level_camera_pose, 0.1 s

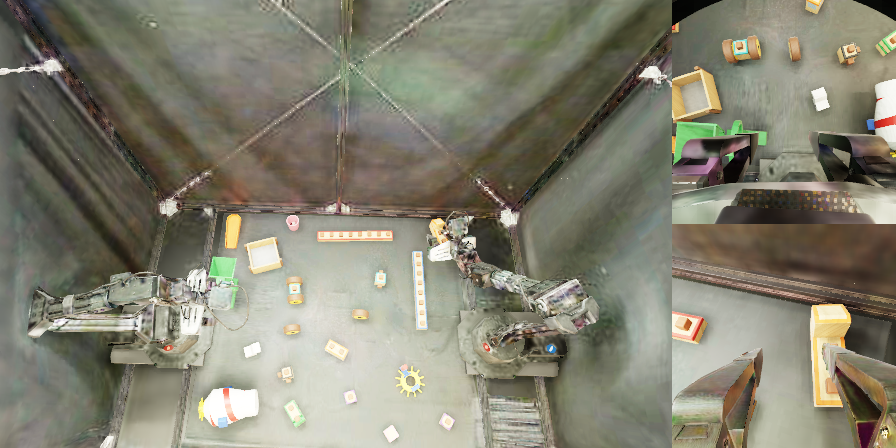R 340 1167 534, -29 57 77, 95 6 31, 44. L -294 1030 257, 35 94 5, -1 6 -100, 51. Camera 1244, 1 90 44, 100 -2 0
R585792384471557577595506531044 L427758314535594505499506400051

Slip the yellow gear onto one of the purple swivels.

R578791379465562570593512535044 L426758314535594505499506400052
